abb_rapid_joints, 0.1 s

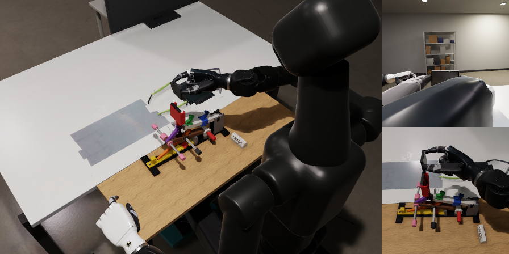R joints -68 -31 61 -17 78 18 -44, 453 85 302, 2 98 19, 100 -1 -3, 47, tips -31 77 171, -33 142 178, -33 99 117, -52 101 114, -69 103 109. L joints 14 17 55 -35 17 -7 -41, 277 397 163, 78 -40 -49, 63 45 64, 28, tips -7 87 173, -7 136 185, 6 98 122, 25 101 123, 44 103 122. Camera -267 552 1054, 55 -39 -74, -58 -81 0
T_ROB_R: MoveAbsJ [-67.7,-31.1,60.6,-16.5,77.9,18.2,-43.9], vmax, fine, tool0;
T_ROB_R: g_MoveTo 46.9;
T_ROB_R: Set_thumb [-30.7,77.2,171.0];
T_ROB_R: Set_index [-32.6,142.1,178.0];
T_ROB_R: Set_middle [-32.6,98.6,117.1];
T_ROB_R: Set_ring [-51.5,100.6,113.6];
T_ROB_R: Set_little [-69.4,102.9,108.6];
T_ROB_L: MoveAbsJ [13.9,16.7,55.3,-35.1,16.6,-6.9,-40.7], vmax, fine, tool0;
T_ROB_L: g_MoveTo 28.2;
T_ROB_L: Set_thumb [-7.4,86.6,173.2];
T_ROB_L: Set_index [-6.6,136.1,184.6];
T_ROB_L: Set_middle [6.2,98.1,122.3];
T_ROB_L: Set_ring [25.5,100.5,123.3];
T_ROB_L: Set_little [43.9,102.9,122.1];

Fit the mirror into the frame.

T_ROB_R: MoveAbsJ [-67.3,-30.8,61.4,-17.9,79.2,18.2,-45.4], vmax, fine, tool0;
T_ROB_R: g_MoveTo 0.0;
T_ROB_R: Set_index [-32.6,141.6,178.0];
T_ROB_R: Set_middle [-32.5,98.6,117.1];
T_ROB_L: g_MoveTo 32.9;
T_ROB_L: Set_thumb [-7.4,86.7,173.2];
T_ROB_L: Set_index [-6.6,136.0,184.5];
